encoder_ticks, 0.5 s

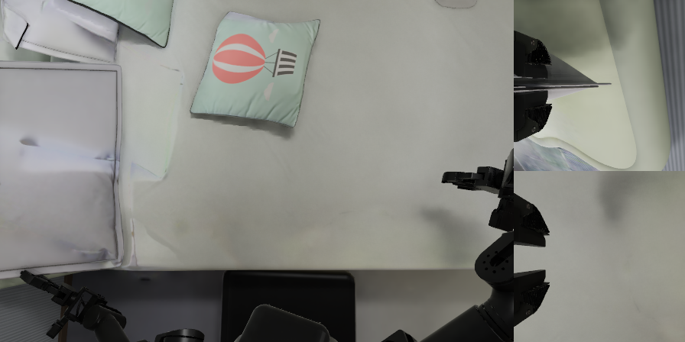R joints 55 -137 -8 -50 50 -65 -41, 453 -481 226, 9 35 -93, 22 90 36, 28. L joints 18 39 25 -39 141 -7 -65, 139 855 174, 51 76 40, 0 -47 88, 15. Camera 304 1 1337, 16 9 -98, 2 -100 -8
2675,489,1955,1476,2622,1309,1582,28,2257,2490,2334,1600,3658,1965,1314,15

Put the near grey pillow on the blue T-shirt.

2675,489,1955,1476,2622,1309,1582,28,2253,2489,2334,1604,3659,1962,1313,0
